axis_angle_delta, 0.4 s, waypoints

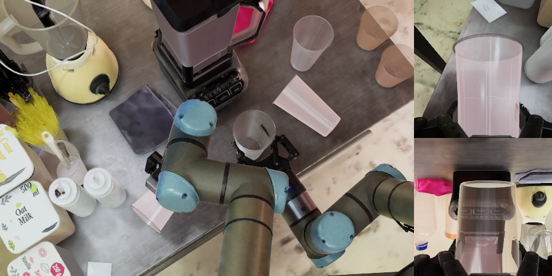R 521 -144 132, 100 0 0, 0 100 1, 69. L 514 79 80, -12 35 -93, 95 31 0, 74. Camera 303 107 1218, 23 -15 -96, -54 -84 0

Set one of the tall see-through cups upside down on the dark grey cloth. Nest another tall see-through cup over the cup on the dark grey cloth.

right position: 0.8 2.2 0.7; rotation: 0.99 -0.11 0.00 12.0
left position: 0.9 2.0 12.9; rotation: 0.40 0.31 0.86 14.2; gripper: 7.4
